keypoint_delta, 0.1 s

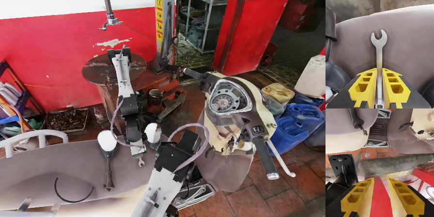R 84 568 216, 26 95 16, 90 -30 32, 28. L -117 677 397, 8 96 -25, -95 0 -31, 9. Camera 718, 0 70 71, 100 0 0

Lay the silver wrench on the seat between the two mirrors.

R500500500496502498504499501 L505508505511501504494500498
